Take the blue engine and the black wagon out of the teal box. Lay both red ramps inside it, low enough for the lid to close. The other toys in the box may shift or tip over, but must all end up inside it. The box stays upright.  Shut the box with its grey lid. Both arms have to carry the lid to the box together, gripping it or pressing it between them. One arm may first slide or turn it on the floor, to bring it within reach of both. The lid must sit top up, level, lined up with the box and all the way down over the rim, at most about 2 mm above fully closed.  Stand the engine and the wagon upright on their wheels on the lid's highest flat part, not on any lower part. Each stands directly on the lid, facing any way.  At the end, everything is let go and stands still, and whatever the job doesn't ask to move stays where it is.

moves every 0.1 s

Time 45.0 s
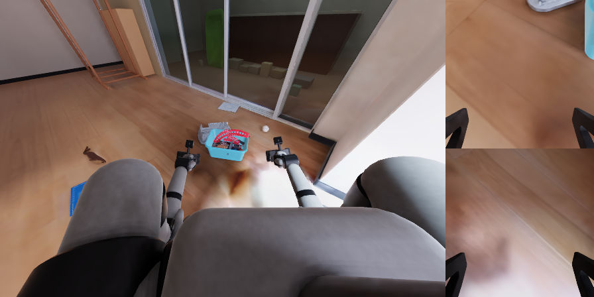C546 R586653388512563577598480501090e576603269 L447657384488565575598519500089e458604266

R500495494497496500500 L506496496499503500500 B500500498
R499492487493493500500 L514492493498505500500
R499481474487485499500 L529486484495511499500
R497476463482479499500 L541482476492516499500
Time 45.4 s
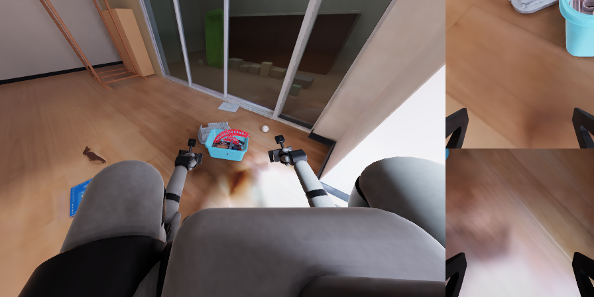C546 R586648383504570571597481514090e584602266 L452652382493567574598519492090e456604264

R501470458480476498495 L545478472491519499500
R504471456478476497495 L544477471491519499500
R502467458478475497500 L544476471491519500500
R503465459479475497500 L545476472492519500500
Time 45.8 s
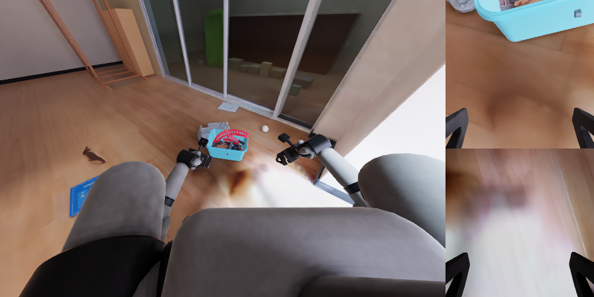C546 R585637365485588544585489551085e607585264 L471644370513576563592514464090e447601259

R505469461481477497500 L544473474492519500494
R505472464482480497500 L544470475492519499494
R503480475487486498500 L545470474492519499500
R502485486493491499500 L544471474493519500500
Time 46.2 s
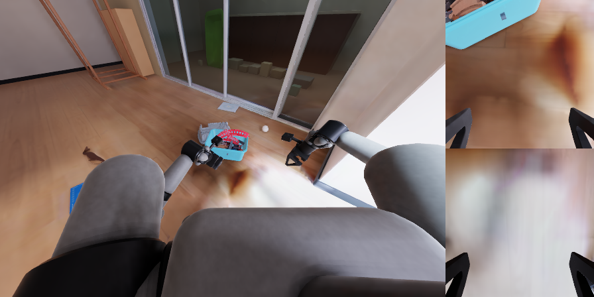C546 R587626351480597516568502573085e620561267 L490633358529583548579507439083e440595264

R499494493497496500500 L540473477494518500500
R497499496 L534475480494515500500
R497501498 L522482487496510500500
R497502497 L516488492498507499500e495484515
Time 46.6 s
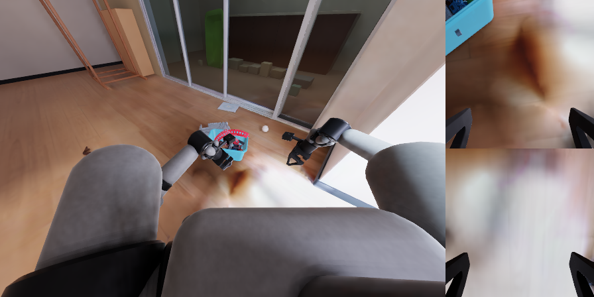C546 R587624351480597513565503575085e621558267 L506624349539586533564500423083e438588273

R497502497 L508495496498503500500e496489509
R497502497 L500498501
R497501498 L498500503
R498501499 L499500502
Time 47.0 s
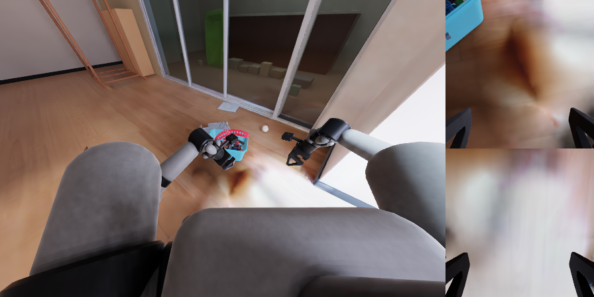C546 R587624350479597513565503576085e621558267 L507623348541586530562499421083e437585274

L499500502
L499499502
L499499502
hold
hold
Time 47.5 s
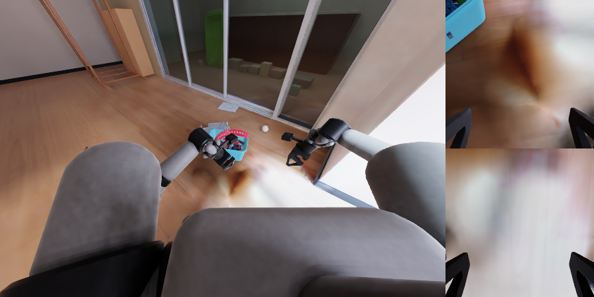C546 R587624350479597513565504576085e621558267 L507623349540587531562499422083e437585275

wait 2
B504503498
B508505496
B512508494
B515510493
B516511493
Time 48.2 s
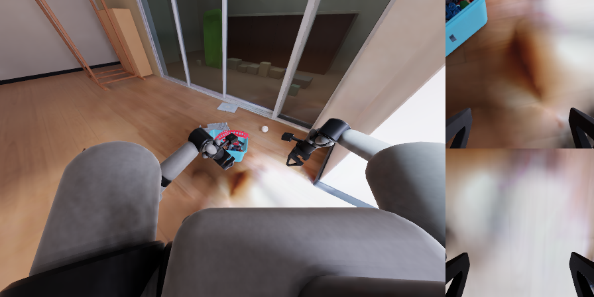C546 R587624350479597513565504576085e621558267 L507623349540587531562499422083e437585275

B517511493
B517511493
B517510493
B516510493
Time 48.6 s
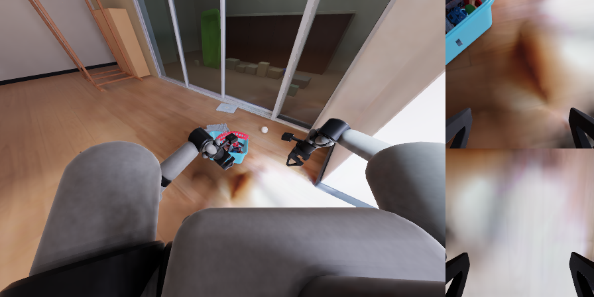C546 R585626348479597513566504575085e618559265 L505624349540587530561499421083e434586276

B516510493
B516511493
B516511493
B517511493
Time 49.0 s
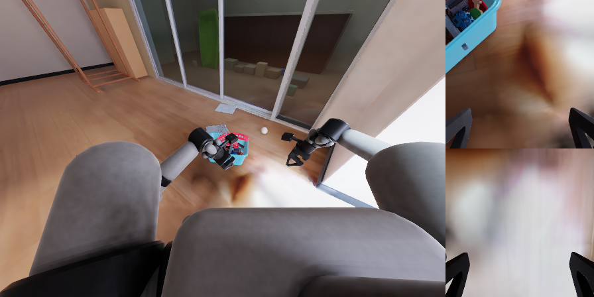C546 R583626351479597513566504575085e616559268 L502625351540587531562499421083e432587277

B517511492
B517510492
B516510493
B516510493
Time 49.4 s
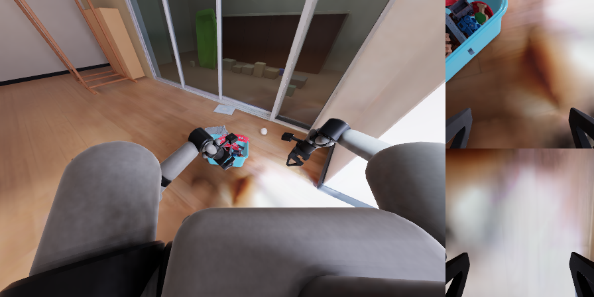C546 R578626352479597513565504576085e612559269 L498625351540587531562499422083e428587277

B516511493
B516511493
B517511493
B517511493
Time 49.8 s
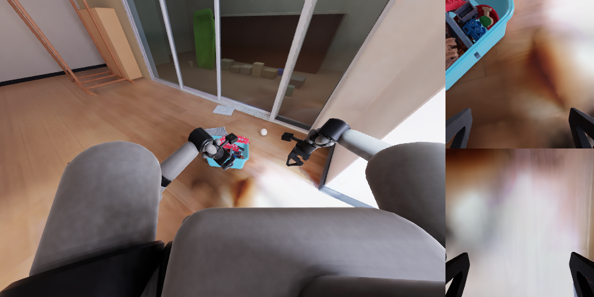C546 R584624349479597513566504575085e617557266 L504623349540587530561499421083e433585276

B517511493
B516511493
B516510493
B516510493
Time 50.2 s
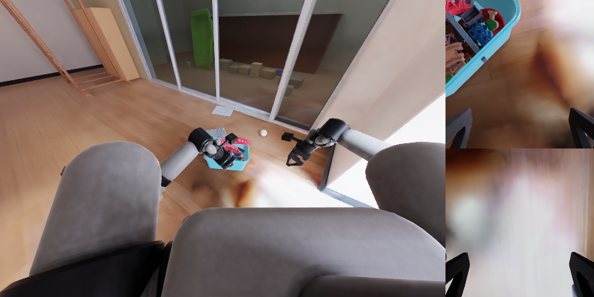C546 R583626346479597513566504575085e617559263 L503624346540587530561499421083e433586272

B516510492
B516511492
B516511493
B516511493
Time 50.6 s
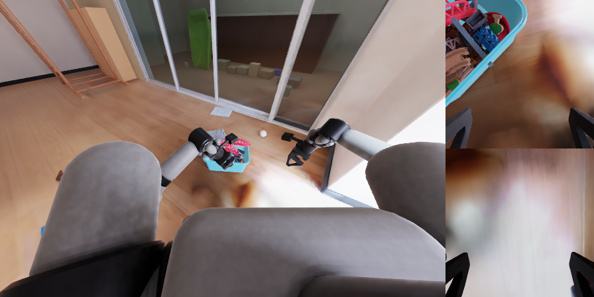C546 R584626349479597513566504575085e617559266 L504625349540587530562499421083e434587275

B517511493
B517511493
B517511493
B516511493
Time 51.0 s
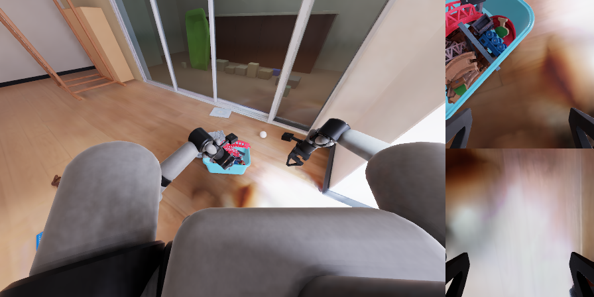C546 R582623349479597513566504575085e615556266 L502621349540587530561499421083e431583276

B516510493
B516510493
B516510493
B516511493
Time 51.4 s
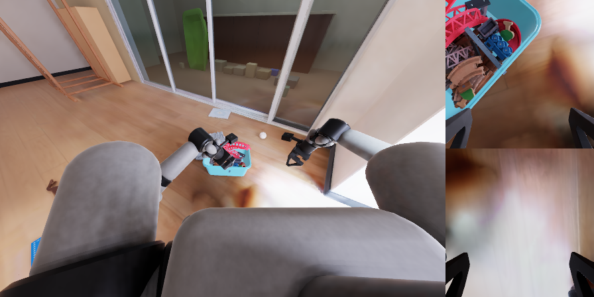C546 R587622351479597513565504575085e620556268 L507621351540587531562499421083e436583277

B516511492
B516511493
B517511493
B517511493
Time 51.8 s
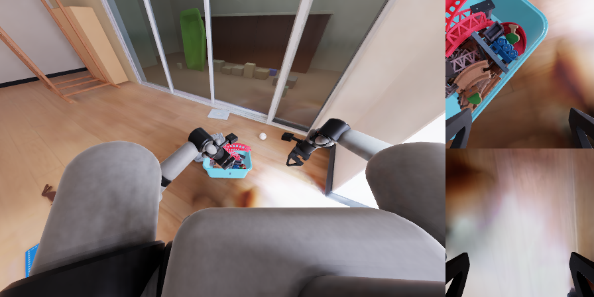C546 R585625350479597513566504575085e618558267 L504623350540587530561499421083e434585277

B517511493
B516511492
B516511493
B516510493
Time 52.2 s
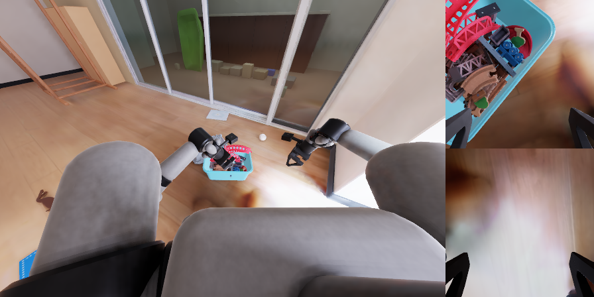C546 R584624349479597513566504575085e617557266 L504622349540587531562499421083e434584275

B516510493
B516510493
B516511492
B516511492
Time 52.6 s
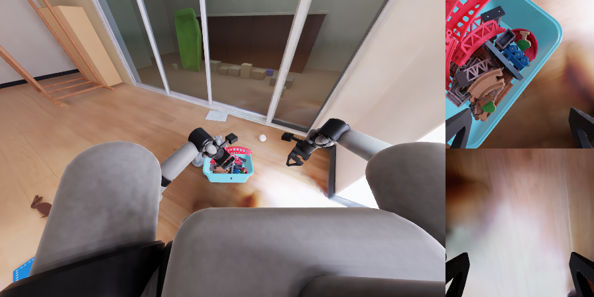C546 R586624351479597513566504575085e620557268 L506623351540587530561499421083e436585277

B516511493
B517511493
B517511493
B517511493
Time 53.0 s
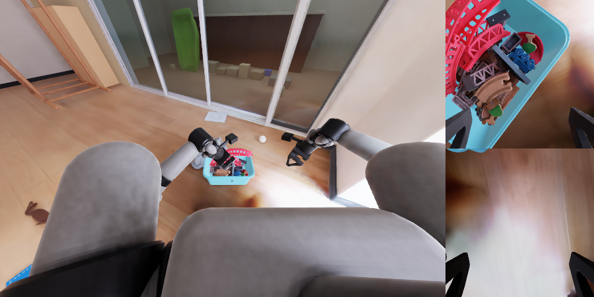C545 R583627352479597513565504576085e617561268 L503626351540587531562499422083e433588277

B516511493
B516511493
B516511493
B516510493
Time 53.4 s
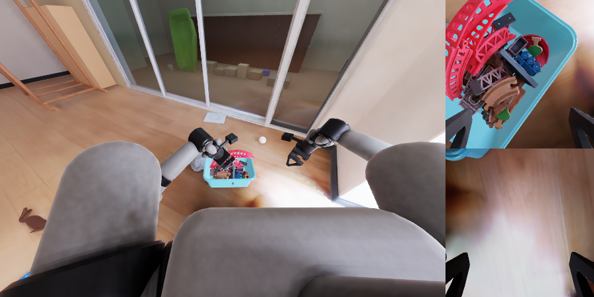C546 R586624347479597513566504575085e619557264 L505623346540587531562499421083e435585272

B516510493
B516511493
B516511493
B516511493
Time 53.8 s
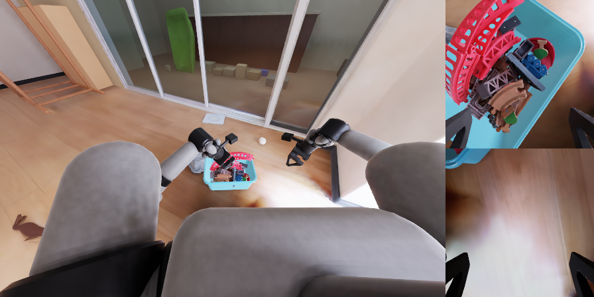C546 R584624350480597513567504574085e615557266 L503623351540587530560499420083e432585279

B516511492
B516511493
B516511493
B516511493
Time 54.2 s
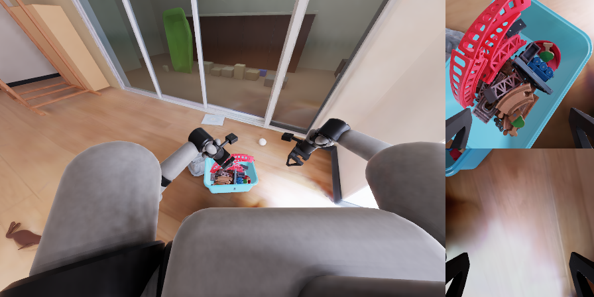C546 R582623348479597513566504575085e615556265 L502621348540587530561499421083e431583275

B516511493
B516511492
B516510492
B516510493
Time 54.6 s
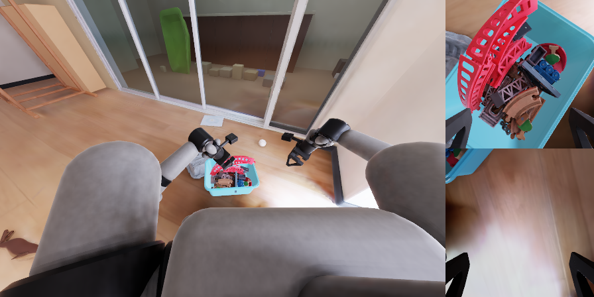C546 R586624353479597513566504575085e619558269 L506623353540587530561499421083e436585279

B516510493
B516511493
B517511493
B517511493
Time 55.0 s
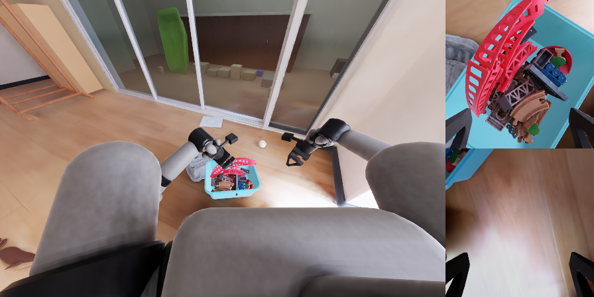C546 R587626350480597513567504574085e620559266 L507624350540587530561499420083e436586277

B517511493
B516511493
B516511493
B516511493
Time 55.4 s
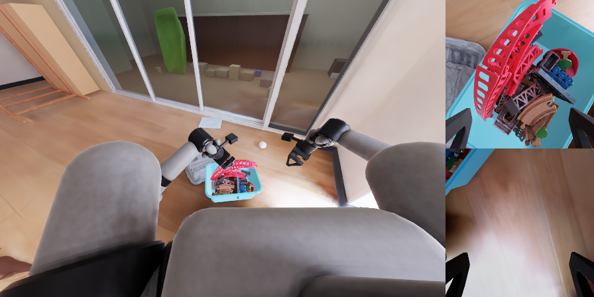C546 R585622353479597513566504575085e618556270 L505621353540587530561499421083e435583279

B516511493
B516511493
B516511493
B516511492
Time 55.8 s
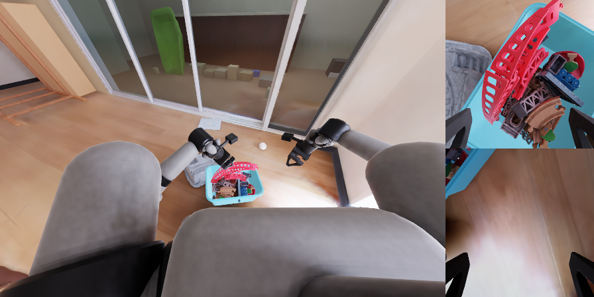C546 R583624349480597513567504575085e615557265 L502622349540587530561499421083e431584276

B516511493
B512508495
B508505497
hold
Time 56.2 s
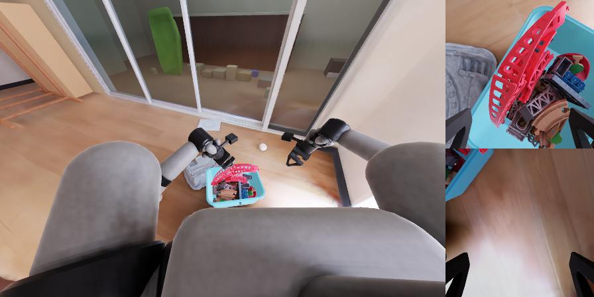C546 R590622347479597513566504575085e622556263 L509621347540587530561499421083e439583274

hold
hold
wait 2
L505505497501503501493
L511509494501505502493
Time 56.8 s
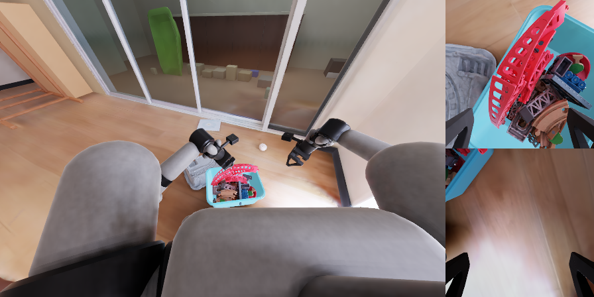C546 R586627350479597513565504575085e619561267 L507627348539587530560500420078e436587276

L524520487502510505485
L532527486503514508489
L541530482503517508483e514487522
L542527485505518508489e520488525
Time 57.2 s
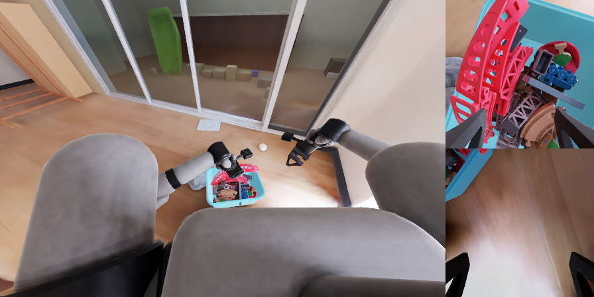C546 R586627350479597513565504575085e619561267 L518639341535590524545507411058e439585281

L539530489505519509484
L538534492504519509490
L530534497503518508490
L526533500503518508500
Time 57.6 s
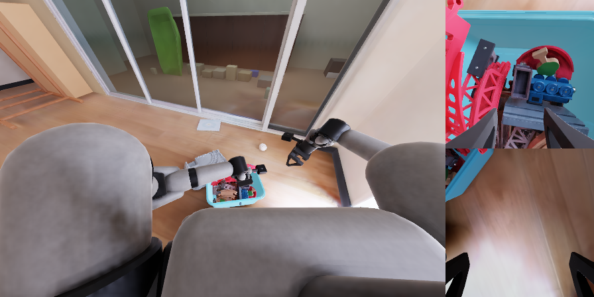C546 R586627350479597513565504575085e619561267 L533656337527594520515517403038e451582290

L516523503503513506500
L512513501502509503500
L508504500501505500500
L503501499
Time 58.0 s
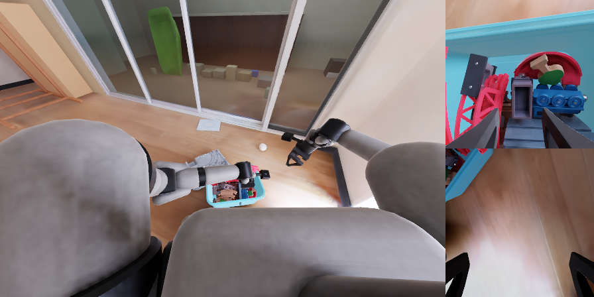C546 R586627350479597513565504575085e620561267 L536662337525595520504520402037e457581293

hold
hold
hold
L502500498
L501500499
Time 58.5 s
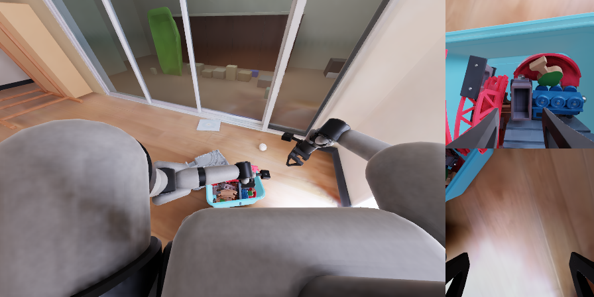C546 R586627350479597513565504575085e620561267 L537662337526595520504520402037e457581293

hold
hold
hold
L500510502
L501518503
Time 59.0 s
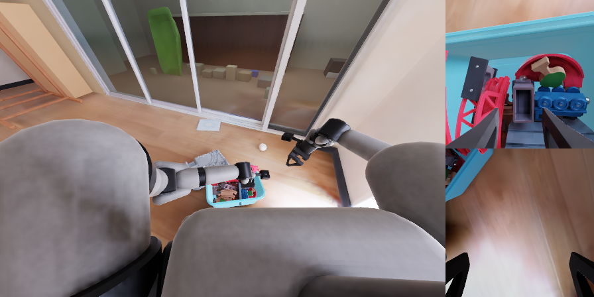C546 R586627350479597513565504575085e619561267 L537662338526594520503520402037e457581294

L499520503499500501500
L503516500
L503512502
L503511501
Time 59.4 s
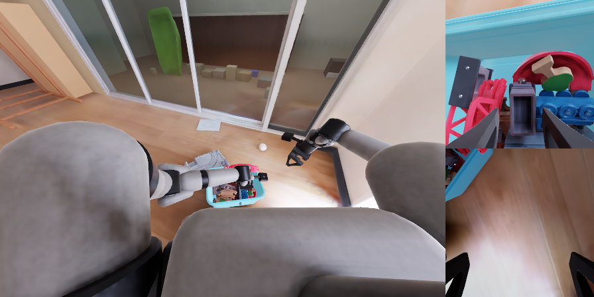C546 R586627350479597513565504575085e620561267 L536670339525595520502520402037e460583293

L502508501
L502506501
L502506502
L501508502
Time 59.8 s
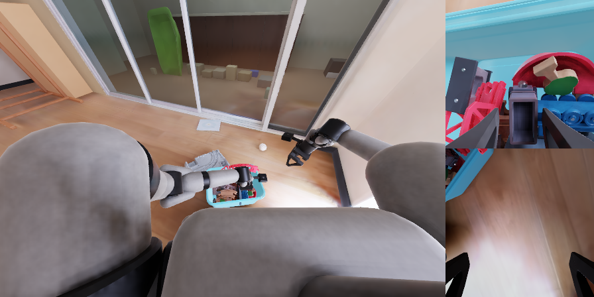C546 R586627350479597513565504575085e620561267 L536672340525595520502520402037e461584293

L501508501
L501505500
L502502500500499500464
L502501500500499500464
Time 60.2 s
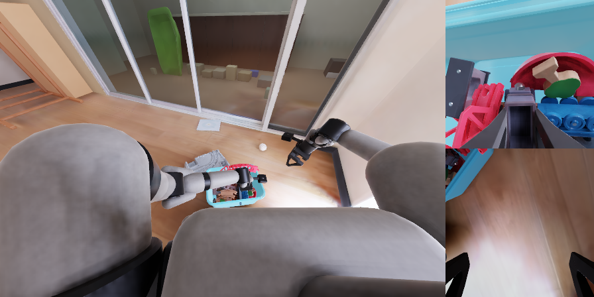C546 R586627350479597513565504575085e620561267 L537674340525595520502520402018e462585292

L501501501500499500479
L499501501500499500487
L498501500500499500483
L498501500500499500480
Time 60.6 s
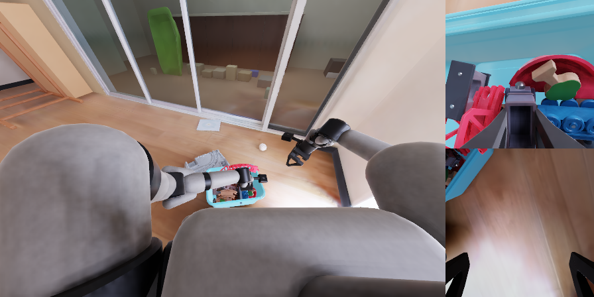C546 R586627350479597513565504575085e620561267 L537674340525595520502520402022e462585292

L500501500499499500479
L500501499499500500479
hold
L499501499
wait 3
L500496501
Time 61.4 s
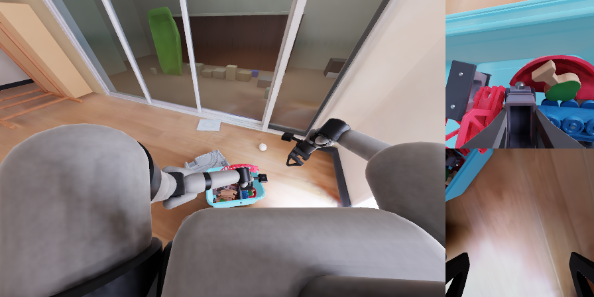C546 R586627350479597513565504575085e620561267 L537674340525595519503519402022e462585293

L501491504
L504481505
L505474504
L507466502
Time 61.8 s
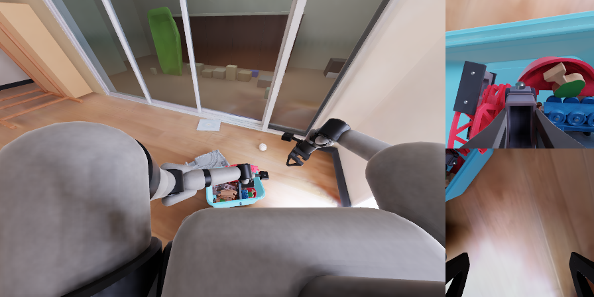C546 R586627350479597513565504575085e620561267 L538670341525595519503519402022e462583294

L504465499
L501462496
L500458496
L500456495
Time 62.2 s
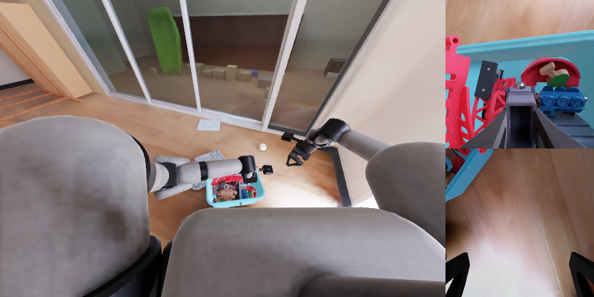C546 R586627350479597513565504575085e620561267 L539653339525595519503519402022e458577296

L500457495
L500474497
L500490500
L499497500
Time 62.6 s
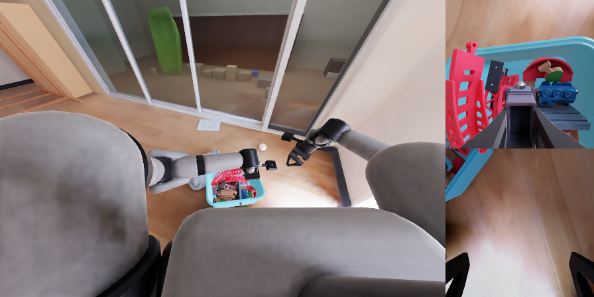C546 R586627350479597513565504575085e619561267 L539645338526595519502520402022e456574298

L499498499
L500498499
L500498499
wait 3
L493499501500497500490
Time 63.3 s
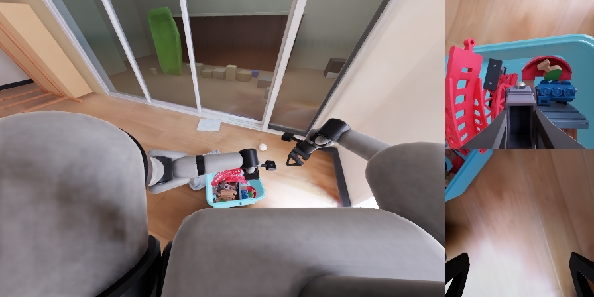C546 R586627350479597513565504575085e619561267 L539645338525595519503519402022e455573298

L486499502500494499490
R494502497499495497492 L468499506499487498490
R488505495498491494492 L454502506498482498490
R476508492496483489487 L443504507497480499490
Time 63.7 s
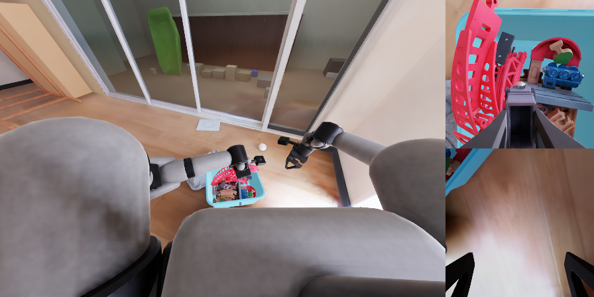C546 R586626343485599507559503581074e621554266 L529638339524595522522517404022e450572290

R468507493496477484491 L442505505497479499490
R464506495496475484486 L444504508497478499490
R467504499497475483491 L446505509497479498490
R470505502500473490491 L451506515497480498490
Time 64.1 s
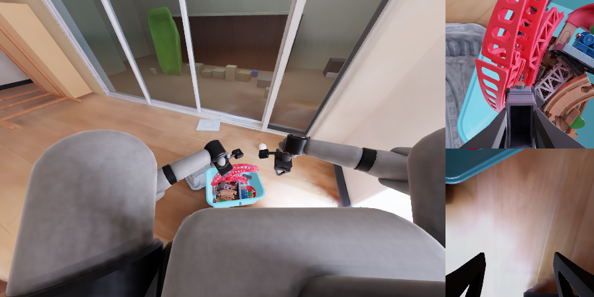C546 R572632338507600497525501597057e614550276 L506638344520595525550512414022e440576281

R469506501501471499500 L454506520497480498490
R478510499502471504500 L459506528497480498490e499503499
R482514496501471507500 L461508534497480498490e504499508
R485515496502471508500 L464506541498481498490
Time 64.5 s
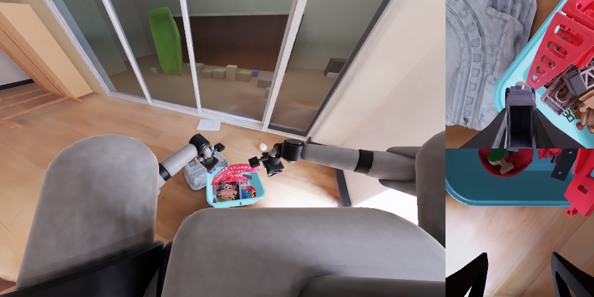C546 R557641340500600501480499598053e611554280 L483647357514596524574506433022e436583281

R485517494502471507500 L470498549500482497490
R485517494502471507493 L473501547499482497490
R483517494501471508493 L474504545499482497490
R483517494501471508494 L479514544500487498490
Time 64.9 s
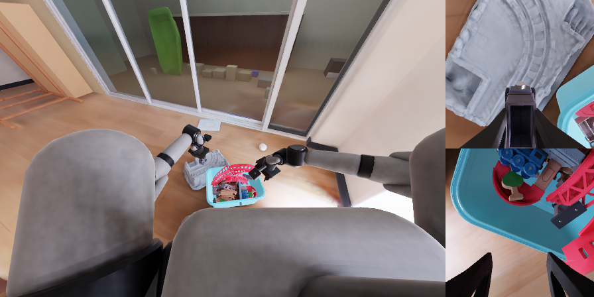C546 R550648336489599499441494580046e611555279 L469650375510596524589502455022e444581290

R482516496501470509500 L484522544501492499490
R478514498502470510500 L492525531501497499490
R479515497502471509500 L501524520
R479517495501470507495 L505518511
